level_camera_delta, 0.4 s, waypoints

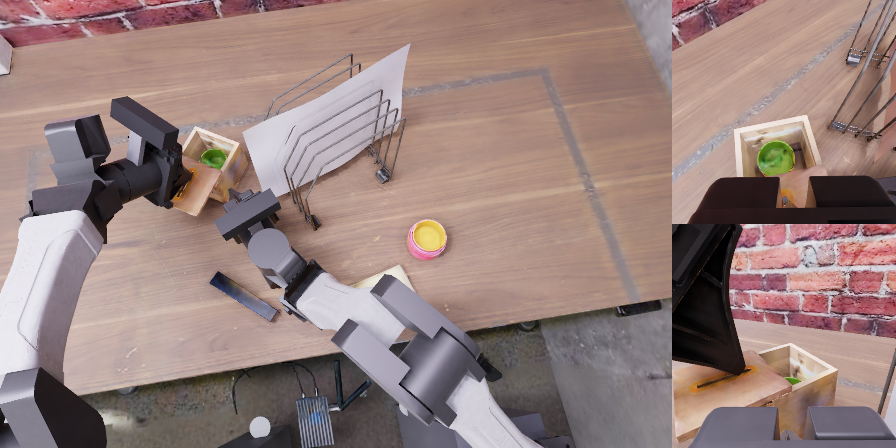R -191 719 310, -55 3 83, 83 1 55, 0. L -259 670 320, 42 64 64, 83 2 -56, 0. Camera 773, -2 94 33, 100 2 0

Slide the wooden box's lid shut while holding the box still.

R495509505498500496500 L510528492498499500500
